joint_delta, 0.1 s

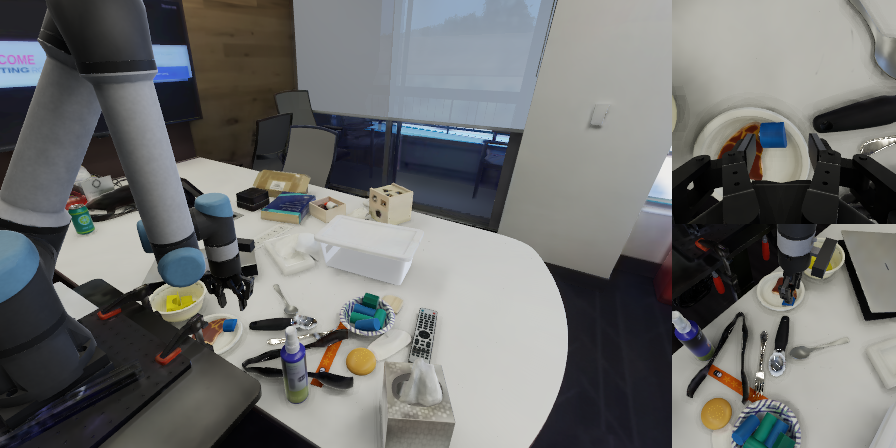R joints -207 -58 146 -178 -90 -45, 364 -33 82, -1 0 -100, 32 -95 -1, 48. Camera -66 -618 658, 76 46 -46, 51 -86 -1

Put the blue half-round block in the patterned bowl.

R508494526481500467501
